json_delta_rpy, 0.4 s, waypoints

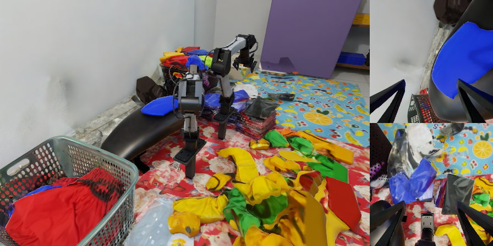R -20 -452 443, 1 -46 -89, -100 -2 0, 98. L 243 47 420, 90 -1 -43, -41 -35 -84, 98. Camera -442 953 957, 45 -70 -56, -84 -54 0

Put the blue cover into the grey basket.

{"right": {"position": {"x": -37.9, "y": -10.8, "z": -48.4}, "rotation": {"roll": 9.7, "pitch": 8.2, "yaw": -7.9}}, "left": {"position": {"x": -30.7, "y": -31.2, "z": -37.5}, "rotation": {"roll": 5.2, "pitch": -10.8, "yaw": -4.7}, "grip": 0.76}}
